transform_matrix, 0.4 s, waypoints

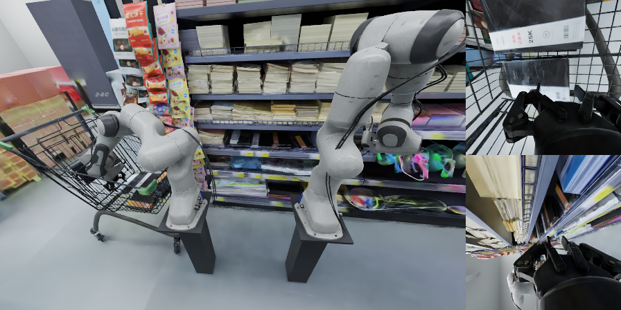R 322 -434 165, 62 70 -35, -23 -26 -94, 35. L 243 928 -165, 14 -16 -98, -96 24 -18, 84. Camera -526 -7 689, 80 11 -58, 10 -99 -6
right matrix: 0.752 -0.231 0.617 0.322 -0.659 -0.261 0.705 -0.434 -0.002 -0.937 -0.349 0.165; gripper: 0.035
left matrix: -0.258 -0.955 0.144 0.243 -0.959 0.235 -0.159 0.928 0.118 -0.179 -0.977 -0.165; gripper: 0.084

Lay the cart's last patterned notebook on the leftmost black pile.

right matrix: 0.752 -0.231 0.618 0.323 -0.659 -0.262 0.705 -0.435 -0.001 -0.937 -0.349 0.165
left matrix: -0.256 -0.958 0.129 0.241 -0.962 0.239 -0.135 0.934 0.099 -0.159 -0.982 -0.194; gripper: 0.087
